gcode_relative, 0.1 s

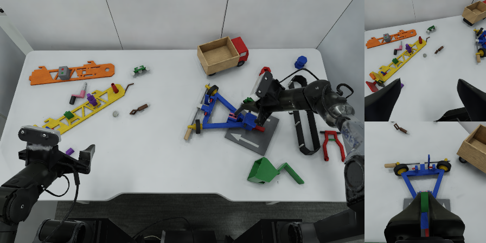R 365 -183 145, 28 60 -75, 90 -43 -1, 6. L 195 272 258, 70 -11 -71, -19 -98 -3, 90. Camera 2 -3 847, 40 2 -92, 1 -100 -2

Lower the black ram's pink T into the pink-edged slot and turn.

T1 G91 G1 X0.0 Y0.0 Z0.0 A0.0 B0.0 C0.0 S18.9
T2 G91 G1 X0.0 Y0.0 Z0.0 A0.0 B0.0 C0.0 S89.6
